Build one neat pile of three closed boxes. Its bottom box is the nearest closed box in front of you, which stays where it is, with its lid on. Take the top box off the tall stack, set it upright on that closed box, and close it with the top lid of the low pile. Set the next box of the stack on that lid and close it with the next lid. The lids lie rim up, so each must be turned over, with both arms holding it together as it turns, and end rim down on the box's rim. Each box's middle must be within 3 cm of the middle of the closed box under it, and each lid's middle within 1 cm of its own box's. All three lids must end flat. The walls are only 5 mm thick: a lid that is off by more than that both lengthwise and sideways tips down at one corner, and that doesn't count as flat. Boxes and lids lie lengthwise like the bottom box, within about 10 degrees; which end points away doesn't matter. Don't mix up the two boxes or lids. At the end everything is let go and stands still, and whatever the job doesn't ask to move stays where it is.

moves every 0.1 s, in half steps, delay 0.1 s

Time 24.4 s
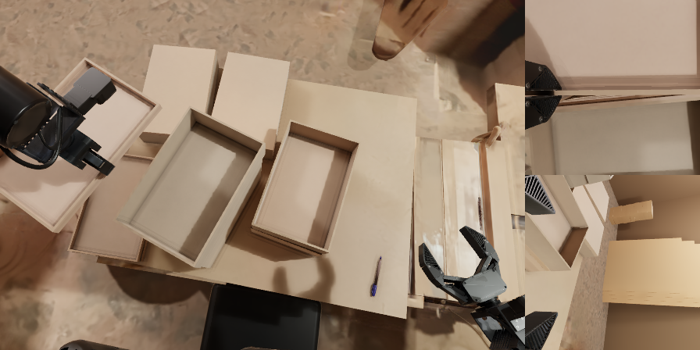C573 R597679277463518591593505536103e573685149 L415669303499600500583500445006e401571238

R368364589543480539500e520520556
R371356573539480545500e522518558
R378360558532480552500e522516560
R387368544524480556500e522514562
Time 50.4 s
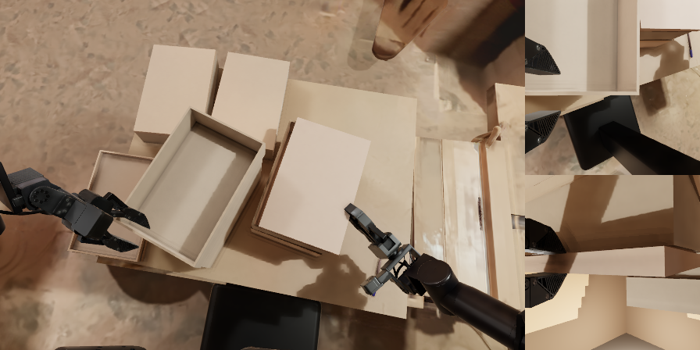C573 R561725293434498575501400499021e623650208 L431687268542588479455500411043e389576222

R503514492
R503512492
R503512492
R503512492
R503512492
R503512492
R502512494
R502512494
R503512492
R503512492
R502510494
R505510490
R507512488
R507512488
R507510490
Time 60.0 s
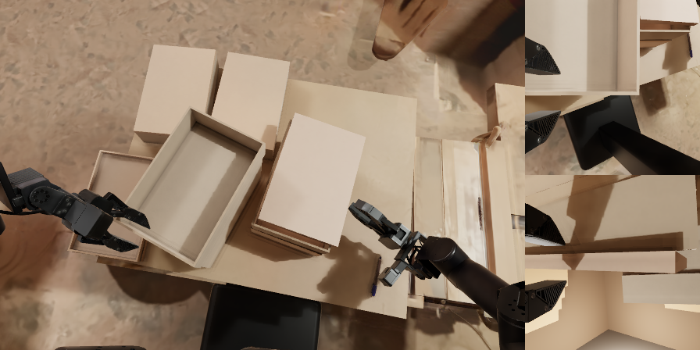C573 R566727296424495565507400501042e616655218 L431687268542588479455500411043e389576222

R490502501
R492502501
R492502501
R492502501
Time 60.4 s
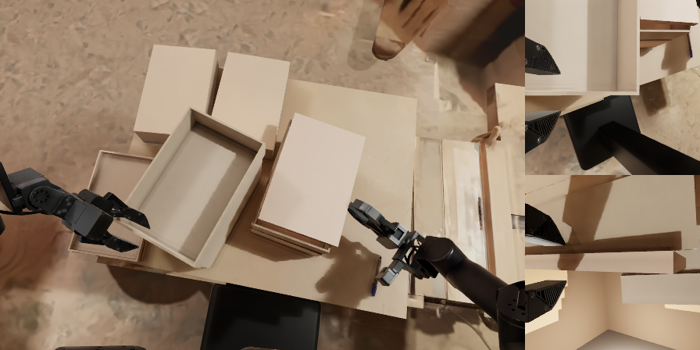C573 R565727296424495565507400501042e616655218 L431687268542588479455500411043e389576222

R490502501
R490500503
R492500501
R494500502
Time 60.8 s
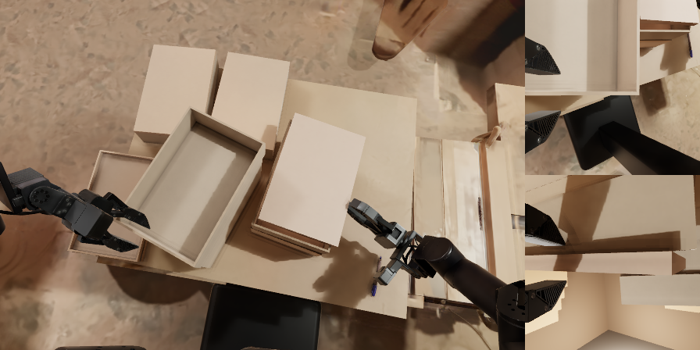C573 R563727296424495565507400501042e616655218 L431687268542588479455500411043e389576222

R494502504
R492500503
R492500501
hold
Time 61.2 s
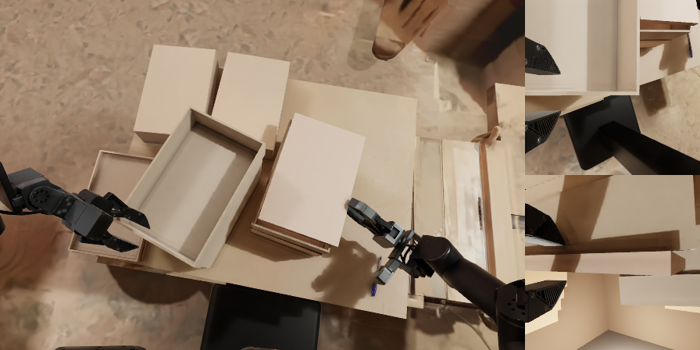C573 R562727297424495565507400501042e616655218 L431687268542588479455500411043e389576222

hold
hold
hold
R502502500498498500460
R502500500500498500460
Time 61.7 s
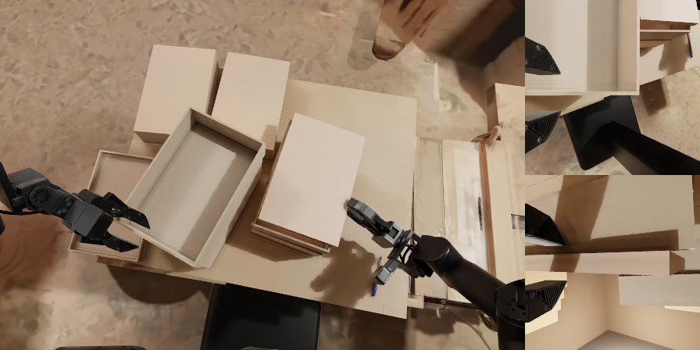C573 R562727297424495565508400502037e616655218 L431687268542588479455500411043e389576222

R500500502500500500468
R498500500500500500481
R498502498500500500481
R500502498500500500481
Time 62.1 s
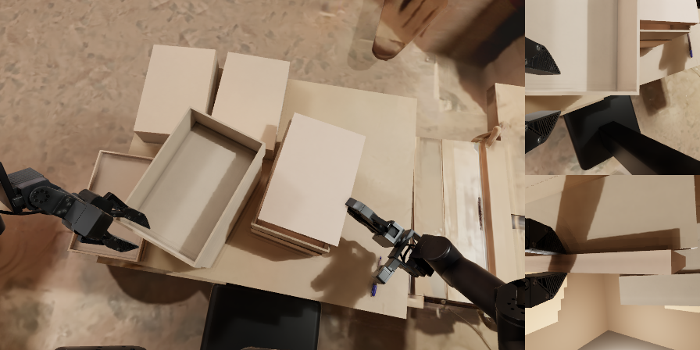C573 R562727297424495565507400501021e616655218 L431687268542588479455500411043e389576222

R502496498
R502492498500500496490
R504488496
R506484498502500496490
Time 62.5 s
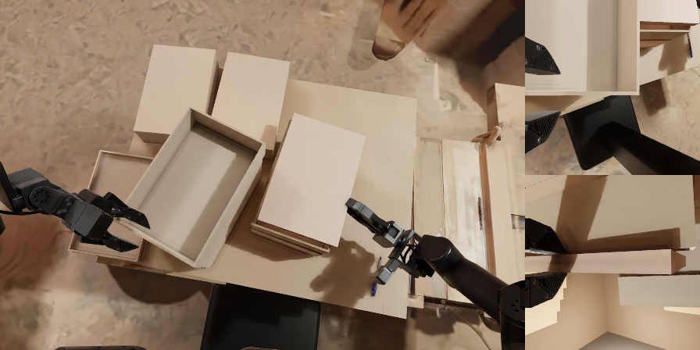C573 R562726296424497564505400502021e618653217 L431687268542588479455500411043e389576222

R508482499502502494490
R508478499503502492490
R508476499502502494490
R508476499504502494490
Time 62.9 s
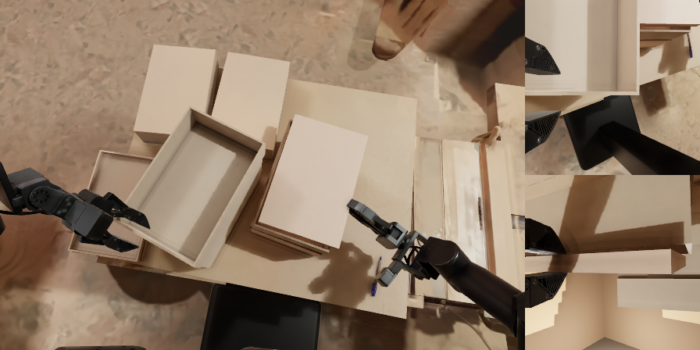C573 R563724295424500565500400501021e621650215 L431687268542588479455500411043e389576222

R506482500
R504488502
R502494502
R502496502
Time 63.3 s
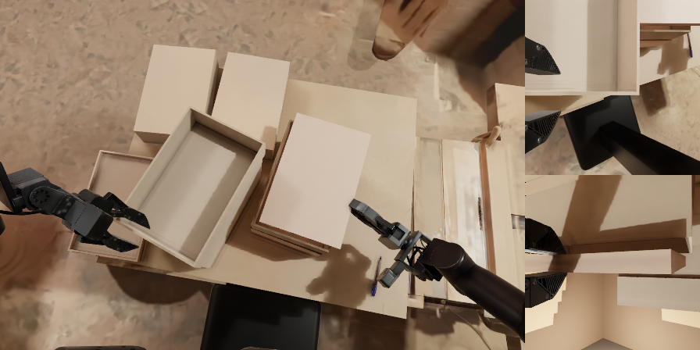C573 R564722295424501565498400499021e623648213 L431687268542588479455500411043e389576222

R502496502
R502496502
R502496502
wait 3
R498500496
R497502492498500502490
R495504490
R495506490
R495508490
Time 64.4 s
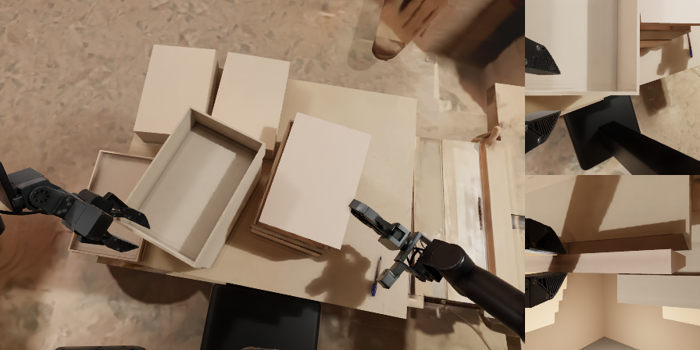C573 R563722295424500565499400499021e623647213 L431687268542588479455500411043e389576222

R497510490498500502490
R495510488
R495510488
R495508490
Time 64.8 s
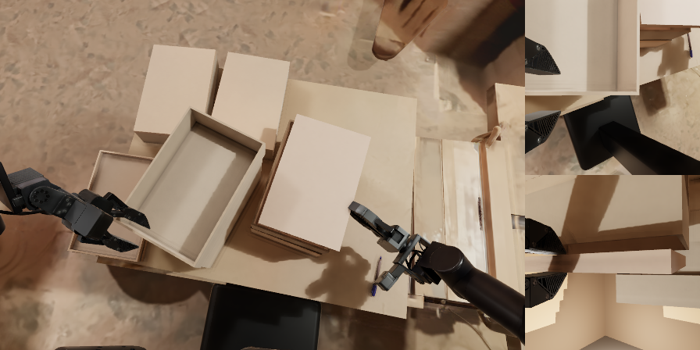C573 R563722293425500566500400500021e623648212 L431687268542588479455500411043e389576222

R497510490
R497512492
R497514492
R496512494
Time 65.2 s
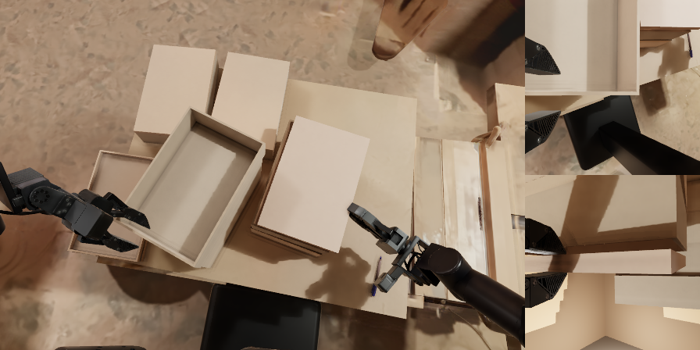C573 R562723292425500566501400500021e623648212 L431687268542588479455500411043e389576222

R498512496
R498512498
R498514498
R498510496
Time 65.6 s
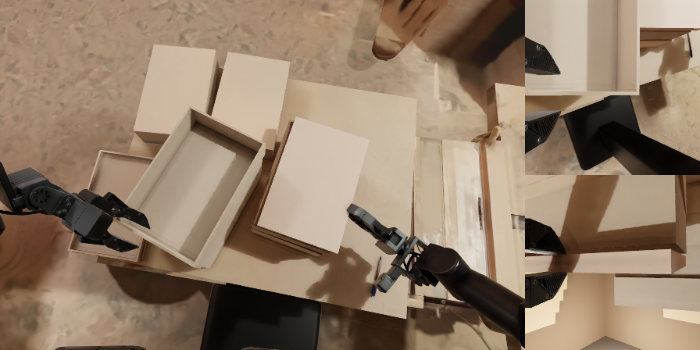C573 R562724292425500566500400500021e622649212 L431687268542588479455500411043e389576222

R498508496
R498506496
R498506496
R498506496
R498506496
R498504498
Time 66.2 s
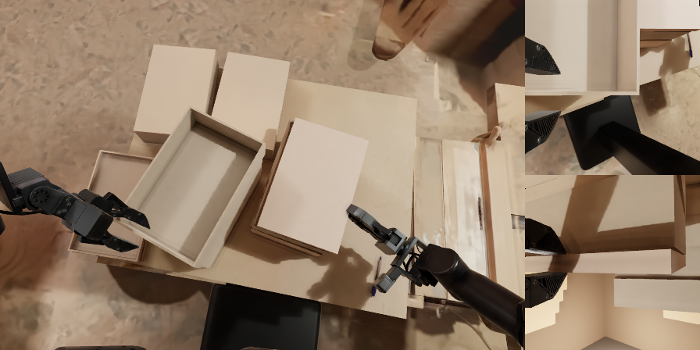C573 R562725292424500566500400500021e622650213 L431687268542588479455500411043e389576222

hold
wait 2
R500500500500502500514
R500500500500502500511
R500500498500500500510
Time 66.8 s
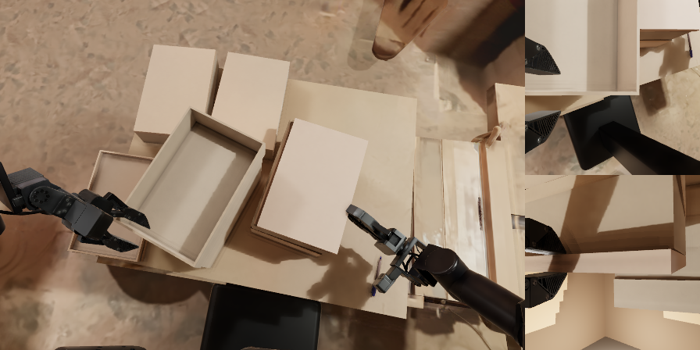C573 R562725292425500566501400500025e622650213 L431687268542588479455500411043e389576222

hold
hold
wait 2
R507502509
R515500517
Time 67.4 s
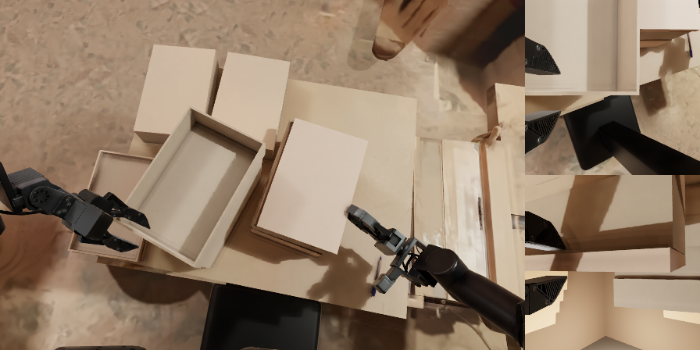C573 R562725292425500566500400500031e622650213 L431687268542588479455500411043e389576222

R516498523
R514498523
R514496523
R516496523
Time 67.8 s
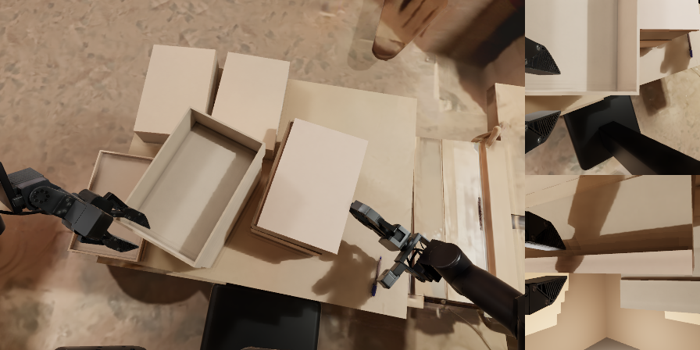C573 R566726295425500566500400501031e620651215 L431687268542588479455500411043e389576222

R516498525
R514500525
R508506525
R506512524
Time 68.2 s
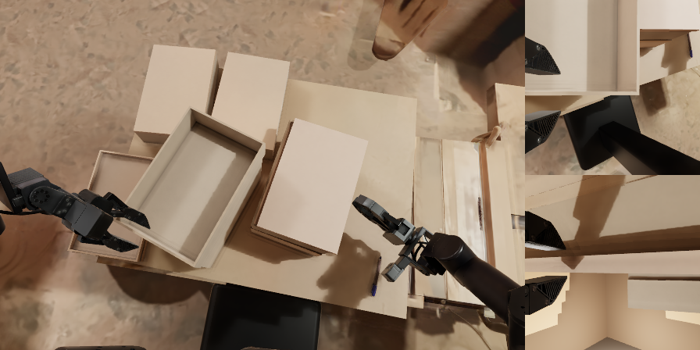C573 R569726299425500566500400500031e618652218 L431687268542588479455500411043e389576222

R498514522
R495514520
R487508513
R479502509
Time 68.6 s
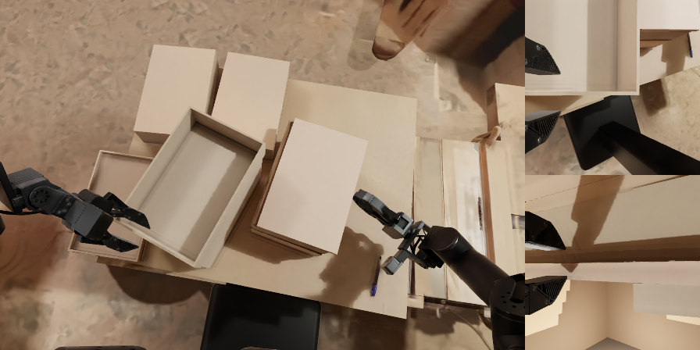C573 R569728304425500566500400500031e614655221 L431687268542588479455500411043e389576222

R477500506
R476498506
R479496507
R479496507
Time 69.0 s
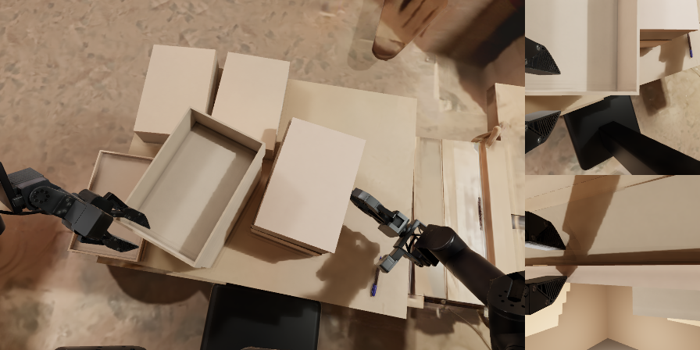C573 R567729305425500566500400500031e613656222 L431687268542588479455500411043e389576222

R486496505
R490496503
R506486498
R519478493
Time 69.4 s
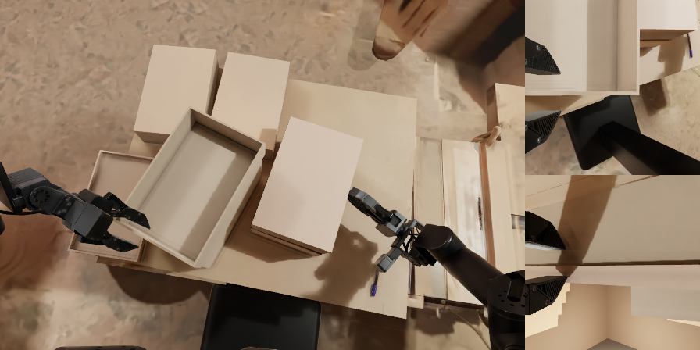C573 R565728305425500566500400500031e615654221 L431687268542588479455500411043e389576222

R532466476
R535458458
R540448441
R541442431
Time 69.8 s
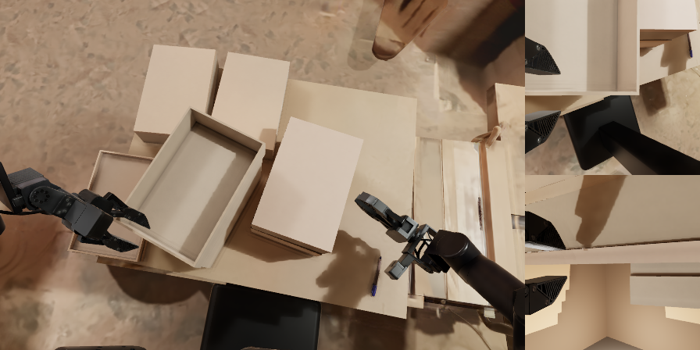C573 R571722299424500566500400500031e620649216 L431687268542588479455500411043e389576222

R536448438
R530456450
R514474475
R505490492
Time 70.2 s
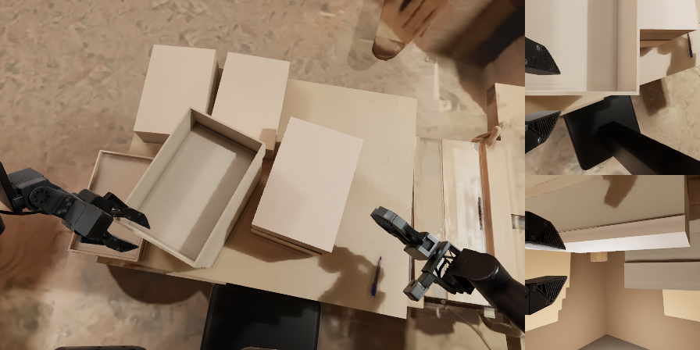C573 R578713287425500566500400500031e628641205 L431687268542588479455500411043e389576222

R496498500
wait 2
L502510498
L504520496
L509524493
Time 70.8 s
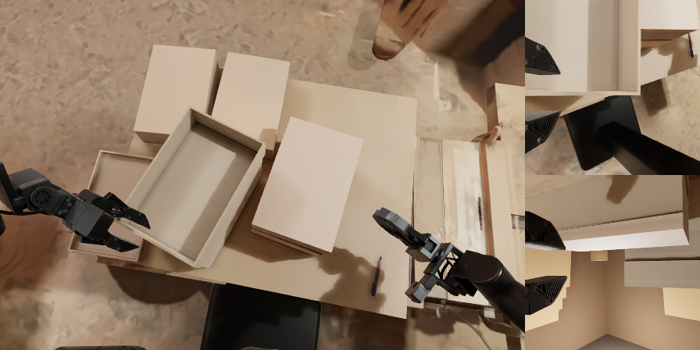C573 R578713287425500566500400500031e629640203 L431688268542588479455500411043e389577222

L511524493
L511526493
L509526493
L511524493
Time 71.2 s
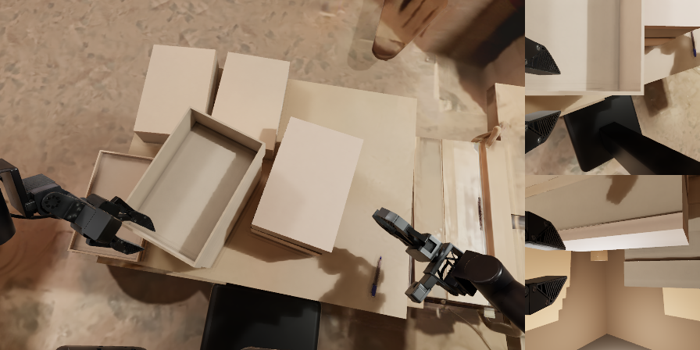C573 R578713287425500566500400500031e629640204 L432693267542588479455500411043e388579224

L510524495
L510524495
L511524493
L513524493
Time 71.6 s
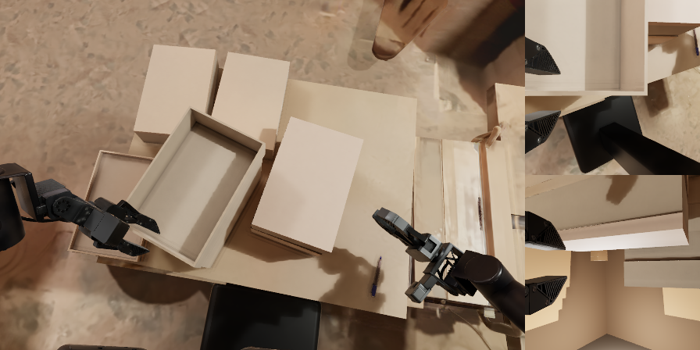C573 R578713287425500566500400500031e629640204 L434699266542588479455500411043e386582226

L512524495
L510524495
L511524493
L508516495
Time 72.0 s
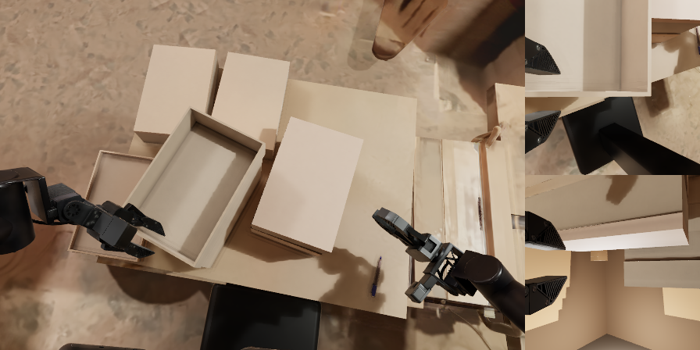C573 R578713287425500566500400500031e629640204 L436703266542588479455500411043e385585227

L504506496
L502500500500498500460
L502500500500498500460
L500500500500500500467
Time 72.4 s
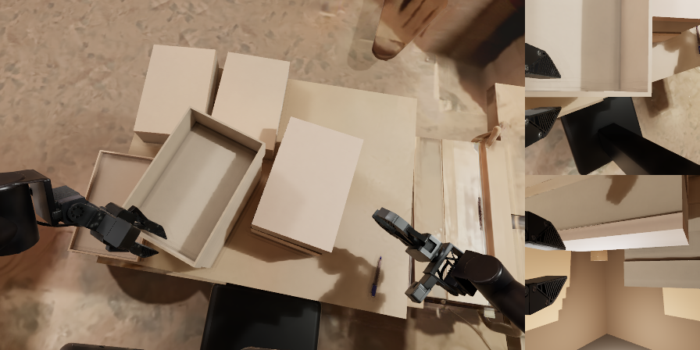C573 R578713287425500566500400500031e629640204 L436704265542588479455500411024e385586228

L500500500500500500486
L500500502500500502495
L500500502500500502495
L498500500500500500495
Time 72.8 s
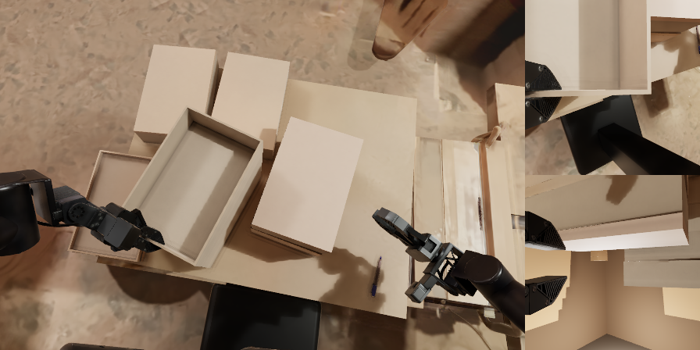C573 R578713287425500566500400500031e629640204 L437704265542588479455500411006e385585228

L498474500
L500448500
L538426507
L573418513
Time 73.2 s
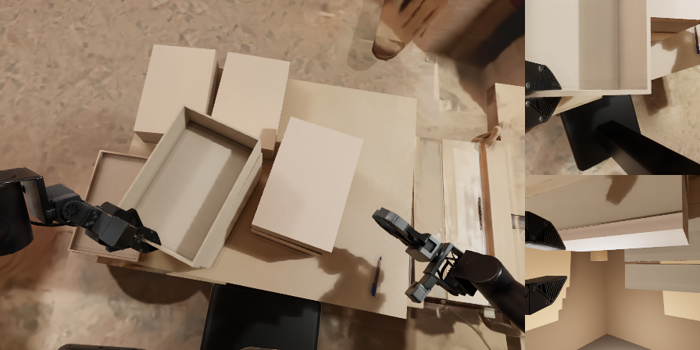C573 R578713287425500566500400500031e629640204 L437698264542588478456498410006e387581226

L595420513
L599426513
L601430511
L602432509
